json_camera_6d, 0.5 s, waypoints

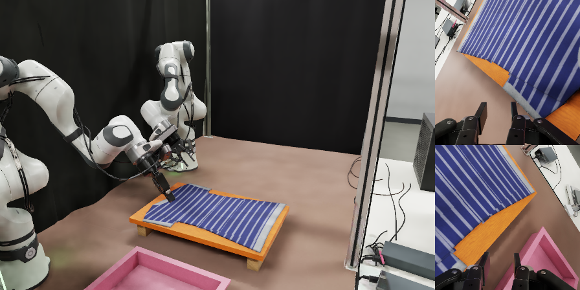R -168 190 1173, 58 81 -13, 21 -30 -93, 34. L -130 78 1519, 62 77 -15, -78 63 3, 34. Camera 768, 0 -95 -32
{"right": {"position": [-0.168, 0.190, 1.173], "rotation": [0.788, -0.510, 0.346, 0.214, -0.301, -0.929], "gripper": 0.034}, "left": {"position": [-0.130, 0.078, 1.519], "rotation": [-0.113, -0.096, -0.989, -0.777, 0.629, 0.027], "gripper": 0.034}}

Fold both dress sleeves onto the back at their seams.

{"right": {"position": [-0.098, 0.210, 1.156], "rotation": [0.893, -0.445, 0.065, 0.022, -0.102, -0.995], "gripper": 0.034}, "left": {"position": [-0.112, 0.093, 1.510], "rotation": [0.157, -0.185, -0.970, -0.792, 0.563, -0.235], "gripper": 0.034}}
